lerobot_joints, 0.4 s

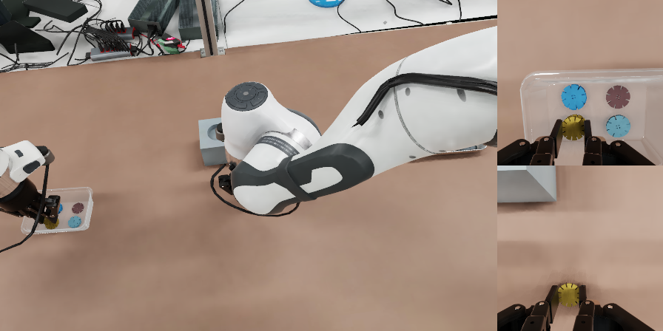R joints 39 38 7 -103 -6 144 49, 451 -54 21, 0 3 -100, 1 -100 -3, 28. L joints -6 15 -6 -144 6 158 -13, 451 428 29, 0 0 -100, -9 -100 0, 28. Camera 57 -42 799, 52 -2 -85, -11 -99 -4
{"right_j1.pos": 39.0, "right_j2.pos": 38.3, "right_j3.pos": 6.9, "right_j4.pos": -103.5, "right_j5.pos": -5.6, "right_j6.pos": 143.8, "right_j7.pos": 49.0, "right_grip.pos": 32, "left_j1.pos": -6.3, "left_j2.pos": 14.9, "left_j3.pos": -6.1, "left_j4.pos": -143.7, "left_j5.pos": 6.5, "left_j6.pos": 158.4, "left_j7.pos": -12.7, "left_grip.pos": 32}

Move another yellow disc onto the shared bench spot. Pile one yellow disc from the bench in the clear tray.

{"right_j1.pos": 39.1, "right_j2.pos": 38.7, "right_j3.pos": 6.8, "right_j4.pos": -103.6, "right_j5.pos": -5.6, "right_j6.pos": 144.3, "right_j7.pos": 48.9, "right_grip.pos": 35, "left_j1.pos": -6.5, "left_j2.pos": 16.0, "left_j3.pos": -5.9, "left_j4.pos": -143.9, "left_j5.pos": 7.2, "left_j6.pos": 159.5, "left_j7.pos": -13.3, "left_grip.pos": 13}
